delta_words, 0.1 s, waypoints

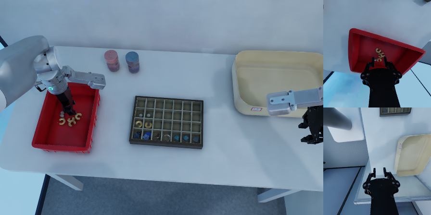R 353 593 231, 0 100 0, 7 0 100, 29. L -300 778 391, -1 100 0, 26 0 -97, 33. Camera 862, 0 89 45, 100 0 0

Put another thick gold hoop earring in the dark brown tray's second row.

R left 1 down 1 cw 1 open 1 L right 1 down 27 near 1 tipaway 0 open 1
